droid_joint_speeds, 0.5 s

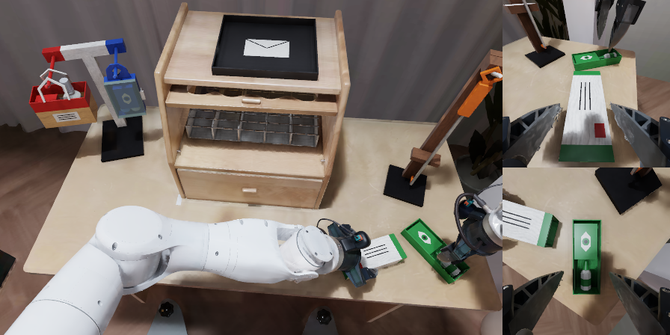R joints 17 -12 -46 -76 48 35 46, 377 -510 70, 12 9 -99, 58 -82 0, 76. L joints 27 -93 16 -72 -75 19 13, 362 -303 52, 25 -72 -64, -94 -33 0, 82. Camera 83 -40 821, 56 3 -83, 5 -100 0

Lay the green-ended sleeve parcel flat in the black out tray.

[0.00, 0.00, 0.00, 0.00, 0.00, 0.00, 0.00, 0.13, 0.06, -0.04, 0.05, 0.13, 0.05, -0.08, -0.06, 0.06]
